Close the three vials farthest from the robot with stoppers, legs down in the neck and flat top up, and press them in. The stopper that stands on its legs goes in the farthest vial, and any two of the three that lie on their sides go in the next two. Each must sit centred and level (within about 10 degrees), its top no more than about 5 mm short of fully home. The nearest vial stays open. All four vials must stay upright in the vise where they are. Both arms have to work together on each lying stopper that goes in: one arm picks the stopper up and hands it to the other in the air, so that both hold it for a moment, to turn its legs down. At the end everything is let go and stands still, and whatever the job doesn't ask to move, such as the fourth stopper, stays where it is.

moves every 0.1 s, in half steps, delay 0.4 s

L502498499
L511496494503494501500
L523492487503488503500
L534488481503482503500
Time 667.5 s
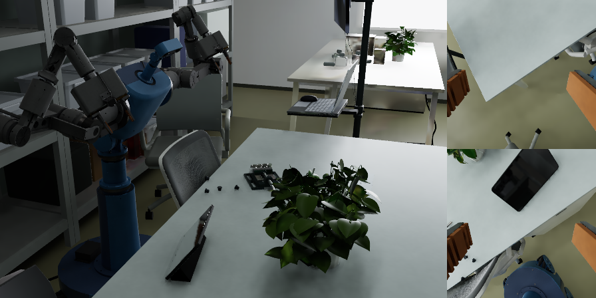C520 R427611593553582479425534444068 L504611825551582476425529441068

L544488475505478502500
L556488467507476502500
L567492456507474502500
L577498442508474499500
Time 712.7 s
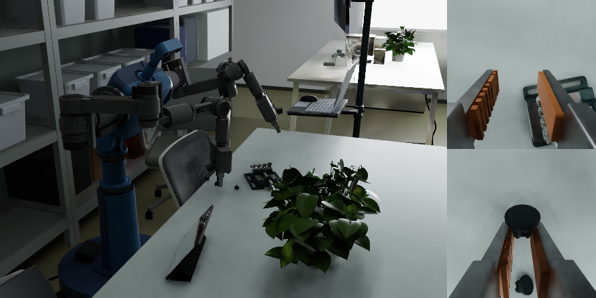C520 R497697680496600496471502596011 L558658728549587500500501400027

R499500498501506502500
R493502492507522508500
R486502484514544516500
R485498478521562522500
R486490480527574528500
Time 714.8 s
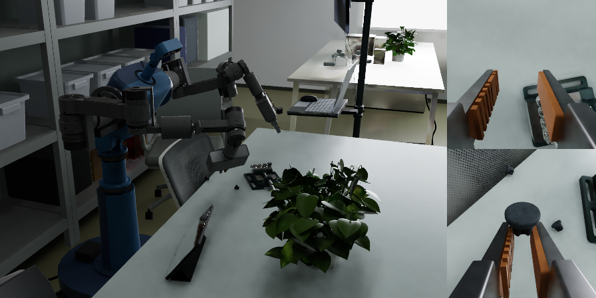C520 R500678670486569571595489530011 L558658728549587500500501400027

L439554369499578475500
L392554344494592472500
L343542338488598473500
L305520352482598475500
L293498384479588478500
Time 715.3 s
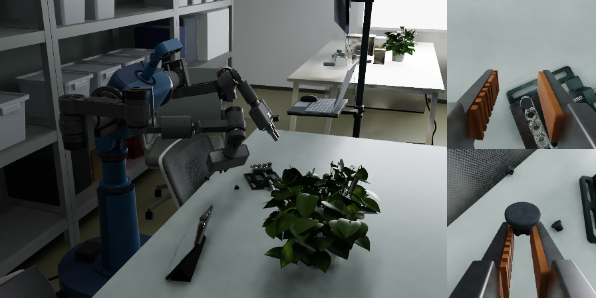C520 R500678670486569571595489530011 L553664714556582485470503405027

L321484423479568482500
L386486461486540490500
L457494488495514498500
L491498499
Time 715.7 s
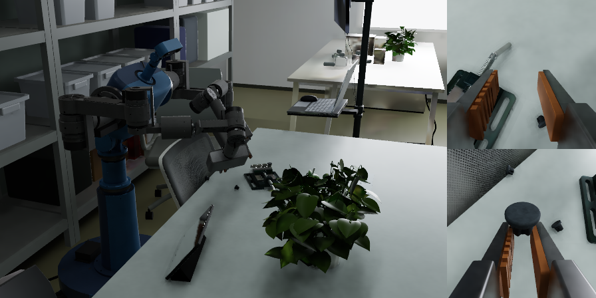C520 R500678670486569571595489530011 L518671681544567440415509448027

hold
hold
hold
hold
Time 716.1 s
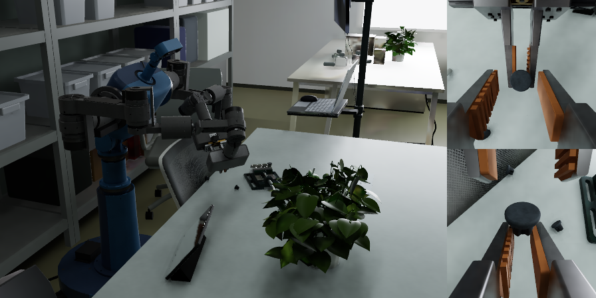C520 R500678670486569571595489530011 L498669673531559425405511470027

L501504497
L502506495
L501506496503500501500
L501506497
L501506497
L501506496
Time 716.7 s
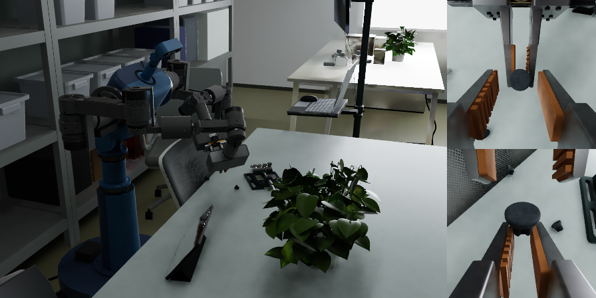C520 R500678670486569571595489530011 L498669673531559425405511470027

L501504496
L501504497
L501502497
L501502496
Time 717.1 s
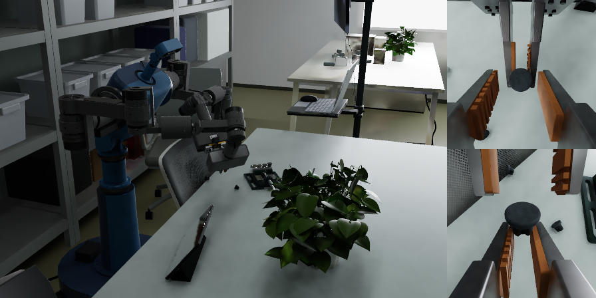C520 R500678670486569571595489530011 L499670672530560426405510470027

L501504496502500499500
L501504497
L501502497
L501502497
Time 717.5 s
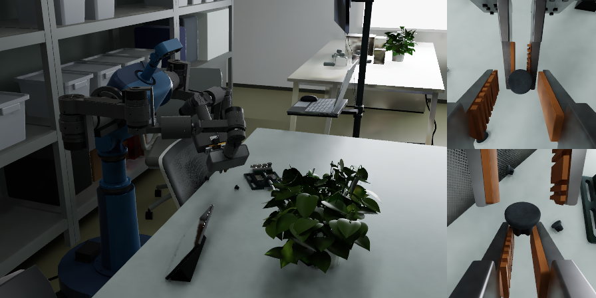C520 R500678670486569571595489530011 L499671672530560426405510470027

L501504496
L501504496
hold
hold
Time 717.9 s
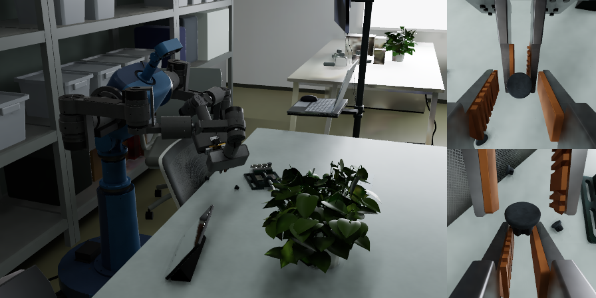C520 R500678670486569571595489530011 L499671671531560426405511470027

hold
hold
hold
L500500500500500500486
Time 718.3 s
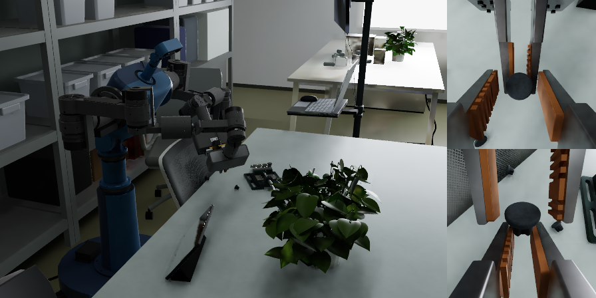C520 R500678670486569571595489530011 L499672670531561427405511470027

L502500499500500500486
L500500500500500500495
hold
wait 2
L502500499500500500507
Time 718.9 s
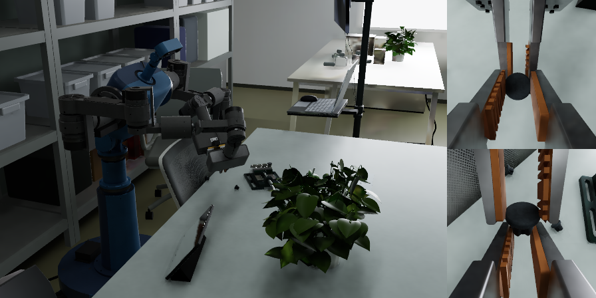C520 R500678670486569571595489529011 L499672670530560426405511470016

hold
hold
hold
R500500500500500500509
R500500500500500500509
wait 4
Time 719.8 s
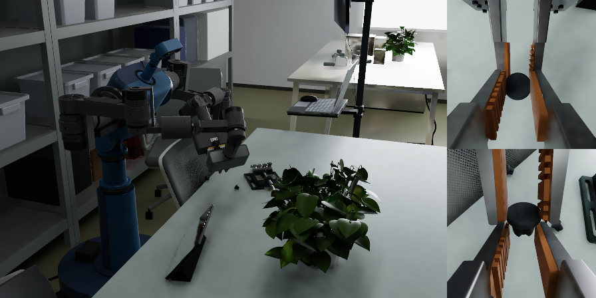C520 R500678670486569571595489529018 L499672670530560426405511470016

R501496496
R502490489
R506480475500500500509
R507472466499500498509
R504482482
R502494495
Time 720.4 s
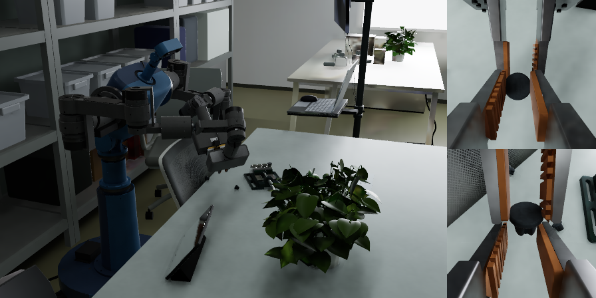C520 R500677670485569571595490530019 L500672670530560426405511470016

hold
hold
hold
hold
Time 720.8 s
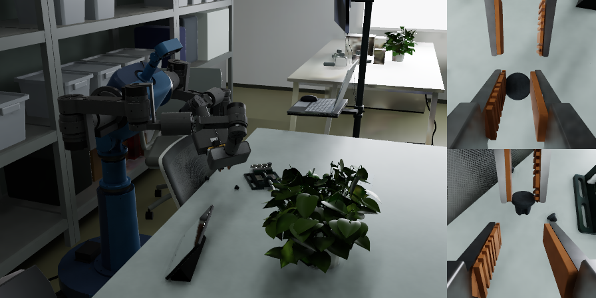C520 R501673665486569571595489530028 L500672670530560426405511470016

L510504503501496502500
L521508505504490505500
L526508507504486505500
L524508508501486504500
L525510510502488506500
